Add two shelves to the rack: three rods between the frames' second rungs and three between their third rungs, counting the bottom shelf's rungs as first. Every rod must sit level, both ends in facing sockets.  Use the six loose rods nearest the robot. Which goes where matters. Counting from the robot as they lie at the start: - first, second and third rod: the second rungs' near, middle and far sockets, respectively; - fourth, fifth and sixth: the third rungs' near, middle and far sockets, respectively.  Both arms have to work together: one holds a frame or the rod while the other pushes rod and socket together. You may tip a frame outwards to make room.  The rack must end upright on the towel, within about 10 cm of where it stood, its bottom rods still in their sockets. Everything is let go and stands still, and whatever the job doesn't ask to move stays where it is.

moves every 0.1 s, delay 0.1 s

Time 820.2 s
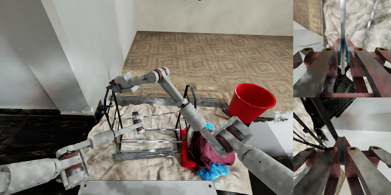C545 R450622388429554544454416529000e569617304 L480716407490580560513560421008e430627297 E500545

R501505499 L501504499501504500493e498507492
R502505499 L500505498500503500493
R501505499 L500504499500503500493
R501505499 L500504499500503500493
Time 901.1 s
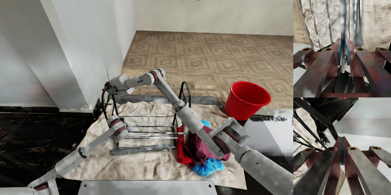C545 R437627391429555543453416528000e558622309 L464690367503591540496540409008e399649282 E500545

R501504499 L501492512504502500493
R501504499 L500495508e505501497
R501504499 L500498504e506502495
R501504500
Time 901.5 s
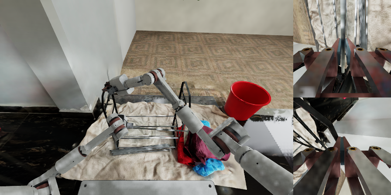C545 R437627391429555544453416528000e558622309 L464688371504590544495544410008e399649283 E500545

R501504499
R501504499
R501504500
R501504499
R501504499
R501504499
R501504500
R501504499
R501504499
R501504499
R501504500
R501504500 L498500500
R501504499 L497501500
R501503499 L497501500
R501504499 L496500500
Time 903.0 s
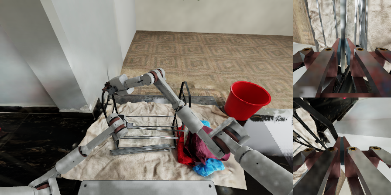C545 R437627391429555543453416528000e558622309 L463689371504590543495544410008e400649282 E500545

R501504500 L496501500
R501504500 L497501500e501503494
R501504499 Le502503495
R501504499
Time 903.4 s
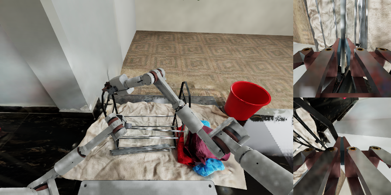C545 R437627391429555543453416528000e558622309 L461689371503590543494543410008e399649281 E500545

R501504499
R502504499
R501504499
R501504500
R501504500
R501504499
R501504499
R501504499
R501504499
R501504500
R501504500
R501504499 L498500500
R501504499 L497499501
R501504499 L498499501
R501504499 L497499501
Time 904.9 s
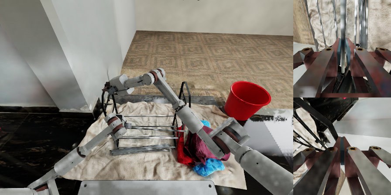C545 R437627391429555544453416528000e558622309 L461689371504590543495544410008e399650281 E500545

R501504500 L496499501
R501504499 L497500501
R501504499
R501504500
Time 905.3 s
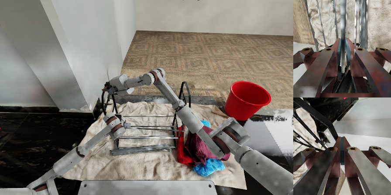C545 R437627391429555544453416528000e558622309 L460689371504590543495543410008e398650281 E500545

R501504499
R501504499
R501504500
R501504500
R501503499
R501504499
R501504499
R501504499
R501504500
R501504500
R501504499
R501504499 L499500500
R501504499 L498500500
R501504499 L498500500
R501504500 L497500499
R502504500
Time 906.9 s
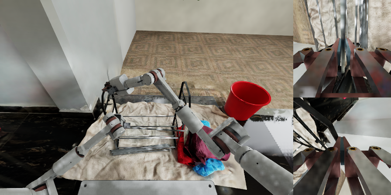C545 R437627391429555543453416528000e558622309 L459688372504590544495544410008e398650281 E500545

R501504499
R501504499
R501504499
R501504499
R501504499
R501504499
R501504500
R501504500
R501504499
R501504499
R501504499
R501504499
R501504499
R501504500 L500501500
R501504500
R501504499
R501504499
R501504499 L499501500
R501504500
R501504500
R501504499
